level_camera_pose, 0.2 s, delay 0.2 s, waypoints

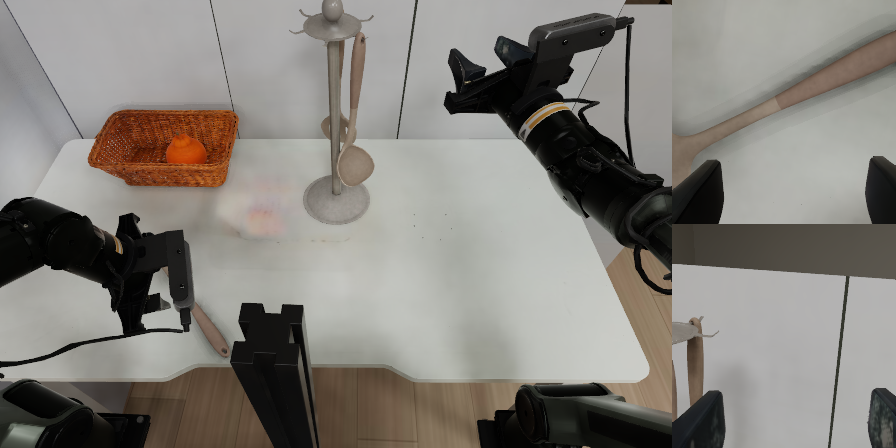R 186 298 523, -33 -8 94, 94 -4 33, 62. L -264 553 330, 12 95 30, 22 27 -94, 61. Camera 711, 0 78 63, 100 0 0
R547575381467492594594496533062 L434638333512595530522527406061

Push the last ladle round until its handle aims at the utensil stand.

R552578377476495597597496524062 L441650333508599514488515402060
